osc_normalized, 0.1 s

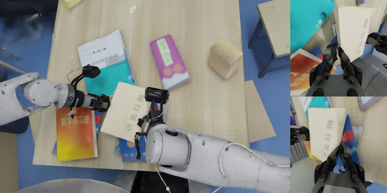R 306 0 91, 43 43 -80, 1 -88 -47, 0. L 342 149 95, 4 -53 -85, -26 -82 51, 0. Camera 190 -177 869, 23 23 -94, 10 -97 -22

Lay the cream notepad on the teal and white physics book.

[0.140, 0.094, -0.001, -0.002, 0.000, 0.055, 1.00, 0.114, 0.093, 0.004, -0.002, 0.001, 0.056, 1.00]
